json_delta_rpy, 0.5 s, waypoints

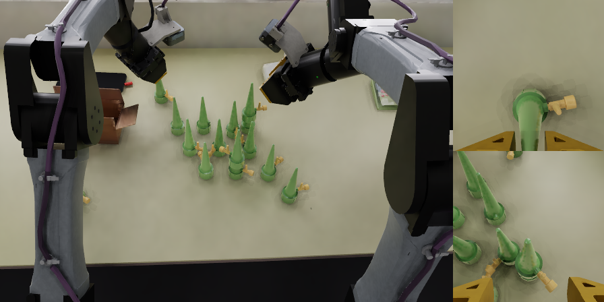R 426 -89 161, 36 64 -68, 87 -50 -1, 34. L 524 139 85, 24 -30 -92, -76 -65 2, 11. Camera -118 3 705, 58 -2 -81, 0 -100 2

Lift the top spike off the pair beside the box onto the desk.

{"right": {"rotation": {"roll": 0.0, "pitch": 0.0, "yaw": 0.1}, "grip": 0.36}, "left": {"position": {"x": 0.6, "y": 1.2, "z": 2.0}, "rotation": {"roll": 0.2, "pitch": 0.0, "yaw": 0.0}, "grip": 0.00}}
